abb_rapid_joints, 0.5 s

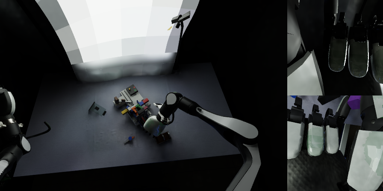R joints -16 -77 79 -132 76 -1, 377 -104 87, -27 -51 -82, 56 -78 30, 19, tips 51 96 64, 57 55 70, 21 75 0, 32 74 -16, 44 72 -32. L joints 72 -21 60 120 65 41, 417 550 521, 4 79 61, 99 6 -13, 48, tips 36 -110 69, 39 -40 77, 15 -76 5, 31 -74 -7, 46 -73 -20. Camera 135 9 953, 45 -5 -89, -11 -99 0
T_ROB_R: MoveAbsJ [-15.7,-76.8,79.5,-131.9,76.4,-1.0], vmax, fine, tool0;
T_ROB_R: g_MoveTo 18.5;
T_ROB_R: Set_thumb [51.2,96.0,64.2];
T_ROB_R: Set_index [56.5,54.7,69.5];
T_ROB_R: Set_middle [20.9,75.2,0.1];
T_ROB_R: Set_ring [32.0,74.0,-15.8];
T_ROB_R: Set_little [43.9,72.3,-32.3];
T_ROB_L: MoveAbsJ [71.9,-20.8,60.0,119.6,64.6,40.8], vmax, fine, tool0;
T_ROB_L: g_MoveTo 47.6;
T_ROB_L: Set_thumb [36.1,-109.8,68.9];
T_ROB_L: Set_index [39.5,-40.2,76.7];
T_ROB_L: Set_middle [15.4,-75.6,4.7];
T_ROB_L: Set_ring [30.5,-74.4,-7.1];
T_ROB_L: Set_little [45.8,-72.9,-19.7];

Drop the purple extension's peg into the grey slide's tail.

T_ROB_R: MoveAbsJ [-11.9,-74.9,80.0,-131.1,78.4,-1.2], vmax, fine, tool0;
T_ROB_R: g_MoveTo 0.0;
T_ROB_L: MoveAbsJ [59.7,-19.8,59.5,120.8,58.3,49.9], vmax, fine, tool0;
T_ROB_L: g_MoveTo 57.8;
T_ROB_L: Set_thumb [36.0,-110.0,68.9];
T_ROB_L: Set_index [39.5,-39.6,76.8];
T_ROB_L: Set_middle [15.5,-75.6,4.8];
